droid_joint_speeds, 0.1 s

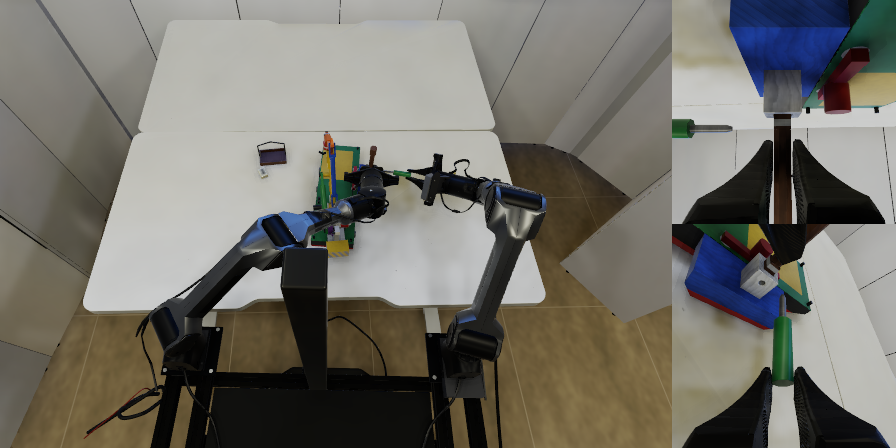R joints -15 134 -75 -87 -59 -13, 490 -230 69, 52 76 -39, 68 -9 72, 13. L joints -55 148 -124 68 48 90, 483 -110 96, 85 -3 -52, 4 100 0, 12. Camera -198 -17 968, 50 0 -87, 3 -100 2

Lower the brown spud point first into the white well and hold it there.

[0.00, 0.00, 0.00, 0.00, 0.00, 0.00, 1.00, 0.00, -0.01, 0.00, -0.01, 0.00, 0.01, 0.91]
